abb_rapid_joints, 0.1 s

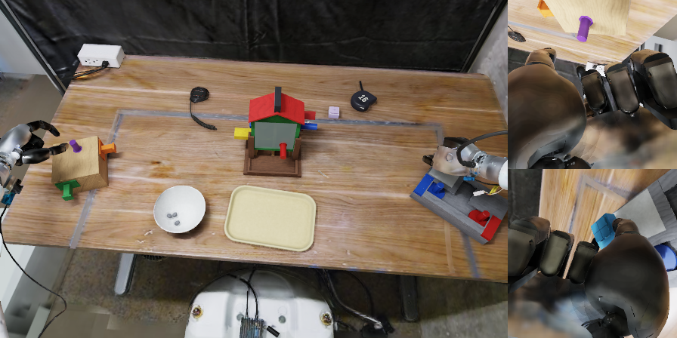R joints -46 -80 -20 -88 -92 31 -23, 568 -482 93, 46 -34 -82, -60 -80 -1, 29, tips 4 -139 243, 4 -177 244, 13 -139 144, 30 -147 140, 45 -146 122. L joints 70 31 -34 -96 26 -3 -31, 542 537 167, 51 -45 -73, 68 73 4, 35, tips -41 137 239, -41 180 239, -17 145 149, 0 151 138, 18 158 128. Camera 38 19 900, 52 2 -86, 4 -100 0
T_ROB_R: MoveAbsJ [-46.3,-79.7,-20.4,-87.7,-92.4,30.9,-22.7], vmax, fine, tool0;
T_ROB_R: g_MoveTo 28.6;
T_ROB_R: Set_thumb [4.3,-138.6,242.7];
T_ROB_R: Set_index [3.7,-177.2,243.6];
T_ROB_R: Set_middle [12.8,-139.4,143.8];
T_ROB_R: Set_ring [29.7,-146.8,139.5];
T_ROB_R: Set_little [45.4,-145.9,122.3];
T_ROB_L: MoveAbsJ [69.9,31.4,-34.2,-95.8,26.1,-3.0,-30.5], vmax, fine, tool0;
T_ROB_L: g_MoveTo 34.7;
T_ROB_L: Set_thumb [-41.1,136.5,239.1];
T_ROB_L: Set_index [-41.2,180.1,239.0];
T_ROB_L: Set_middle [-16.8,145.1,148.8];
T_ROB_L: Set_ring [-0.3,151.4,137.6];
T_ROB_L: Set_little [18.2,157.9,127.7];

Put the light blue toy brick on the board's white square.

T_ROB_R: MoveAbsJ [-47.5,-80.1,-20.1,-85.9,-92.2,29.6,-22.9], vmax, fine, tool0;
T_ROB_R: g_MoveTo 0.0;
T_ROB_R: Set_index [3.7,-177.1,243.6];
T_ROB_R: Set_ring [29.6,-146.9,139.5];
T_ROB_R: Set_little [45.3,-146.0,122.2];
T_ROB_L: g_MoveTo 36.0;
T_ROB_L: Set_thumb [-41.0,137.0,239.0];
T_ROB_L: Set_index [-40.8,179.2,238.7];
T_ROB_L: Set_little [18.1,158.0,127.6];
